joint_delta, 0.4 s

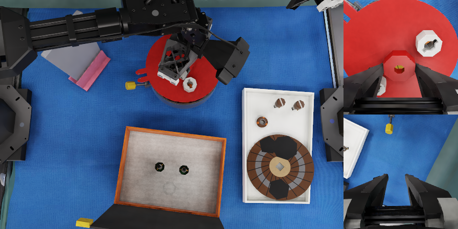R joints -51 -9 15 15 79 -79, 217 -224 244, -11 27 -96, 91 41 0, 25. L joints 15 30 -23 0 78 44, 122 -20 140, -1 2 -100, -87 50 2, 44. Camera -141 -7 792, 21 2 -98, 1 -100 -2

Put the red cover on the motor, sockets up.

R500500500500500500501 L503492498500497501456
